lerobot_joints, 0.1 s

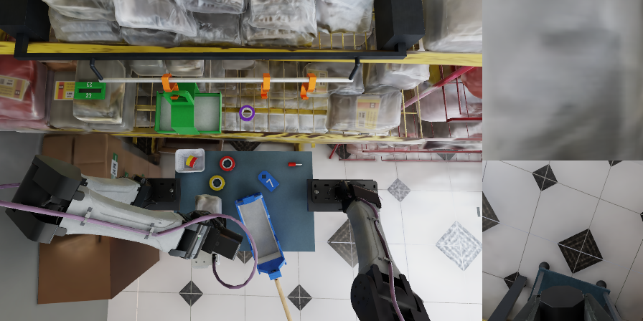R joints 161 132 120 -65 -10 -37, -483 -176 101, -25 -9 -96, -33 94 -1, 22. L joints -113 85 46 -50 8 65, -111 106 51, -13 4 -99, -3 100 4, 64. Camera 0 -4 775, 13 2 -99, 1 -100 -2
{"right_j1.pos": 160.9, "right_j2.pos": 132.2, "right_j3.pos": 119.6, "right_j4.pos": -65.0, "right_j5.pos": -10.1, "right_j6.pos": -36.9, "right_grip.pos": 25, "left_j1.pos": -112.9, "left_j2.pos": 85.1, "left_j3.pos": 46.4, "left_j4.pos": -50.2, "left_j5.pos": 7.7, "left_j6.pos": 65.0, "left_grip.pos": 72}

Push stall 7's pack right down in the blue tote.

{"right_j1.pos": 160.9, "right_j2.pos": 132.2, "right_j3.pos": 119.6, "right_j4.pos": -65.0, "right_j5.pos": -10.1, "right_j6.pos": -36.9, "right_grip.pos": 22, "left_j1.pos": -114.8, "left_j2.pos": 78.7, "left_j3.pos": 58.1, "left_j4.pos": -64.0, "left_j5.pos": 8.2, "left_j6.pos": 60.6, "left_grip.pos": 26}
